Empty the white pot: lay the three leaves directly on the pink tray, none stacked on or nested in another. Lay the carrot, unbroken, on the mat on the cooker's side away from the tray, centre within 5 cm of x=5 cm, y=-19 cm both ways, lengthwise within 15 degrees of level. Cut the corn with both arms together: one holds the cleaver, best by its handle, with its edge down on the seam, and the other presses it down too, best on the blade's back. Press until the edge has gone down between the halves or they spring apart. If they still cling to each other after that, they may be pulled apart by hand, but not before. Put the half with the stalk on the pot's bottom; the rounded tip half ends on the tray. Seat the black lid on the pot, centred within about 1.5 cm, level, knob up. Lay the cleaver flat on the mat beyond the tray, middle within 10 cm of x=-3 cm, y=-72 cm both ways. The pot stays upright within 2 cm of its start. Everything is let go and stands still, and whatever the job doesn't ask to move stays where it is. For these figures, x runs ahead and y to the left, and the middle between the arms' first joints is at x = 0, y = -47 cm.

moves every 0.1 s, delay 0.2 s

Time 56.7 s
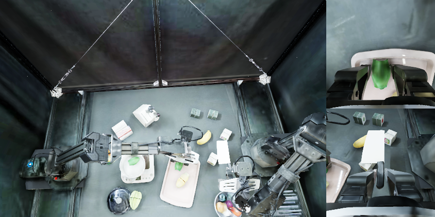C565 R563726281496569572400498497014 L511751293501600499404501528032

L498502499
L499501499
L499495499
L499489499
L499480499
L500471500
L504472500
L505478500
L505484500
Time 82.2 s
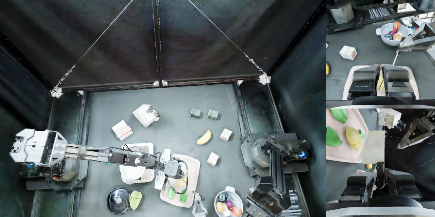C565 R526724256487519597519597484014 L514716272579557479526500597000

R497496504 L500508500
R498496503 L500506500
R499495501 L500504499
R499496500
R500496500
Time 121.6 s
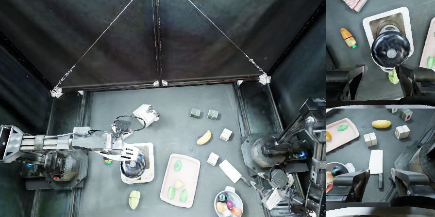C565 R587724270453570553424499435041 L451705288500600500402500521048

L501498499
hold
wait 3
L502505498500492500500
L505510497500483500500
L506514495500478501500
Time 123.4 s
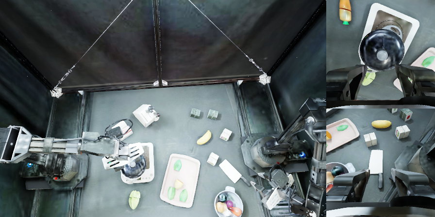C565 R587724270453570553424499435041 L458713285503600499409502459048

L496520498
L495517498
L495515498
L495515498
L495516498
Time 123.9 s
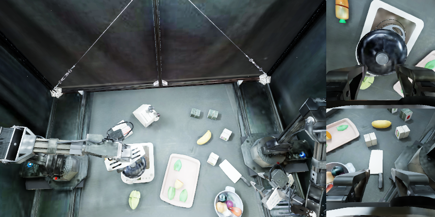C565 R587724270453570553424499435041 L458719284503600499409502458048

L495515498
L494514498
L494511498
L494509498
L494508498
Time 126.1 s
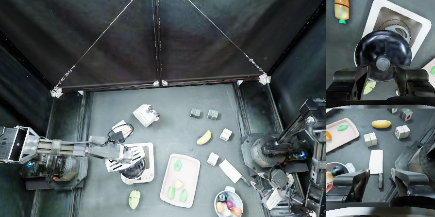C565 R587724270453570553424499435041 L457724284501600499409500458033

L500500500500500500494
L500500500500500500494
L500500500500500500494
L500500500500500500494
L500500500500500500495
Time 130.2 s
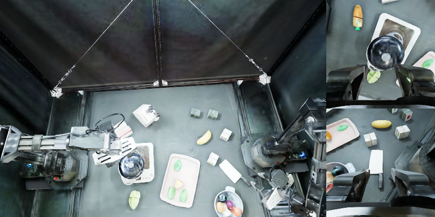C565 R586724270453570553424499435042 L451703287500600499409500458045

hold
hold
hold
hold
hold
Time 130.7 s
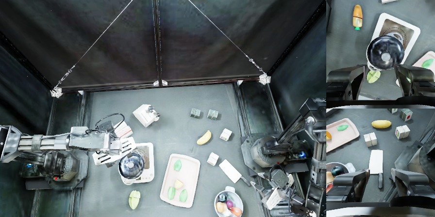C565 R586724270453570553424499435042 L452703287501600499409500458045

hold
hold
hold
hold
hold
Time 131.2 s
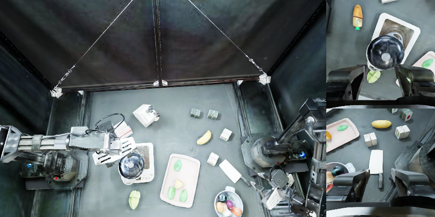C565 R586724270453570553424499435042 L452703287501600499409500458045

hold
hold
hold
hold
hold
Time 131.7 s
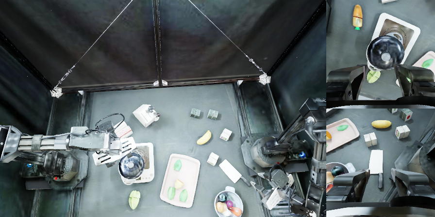C565 R586724270453570553424499435042 L452703287501600499409500458045

done
